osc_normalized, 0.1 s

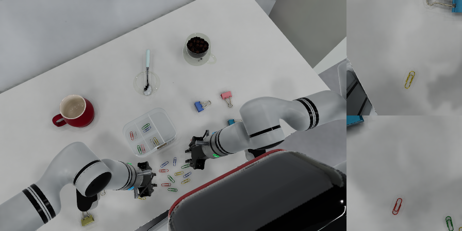R 205 -65 53, 19 29 -94, -84 55 0, 21. L 209 62 53, -13 -25 -96, 89 -45 0, 22. Camera 124 46 806, 27 -18 -95, -55 -83 0

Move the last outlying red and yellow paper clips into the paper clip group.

[0.010, -0.016, -0.005, -0.010, 0.001, -0.024, 0.29, -0.004, 0.023, -0.001, -0.001, 0.007, -0.015, 0.30]
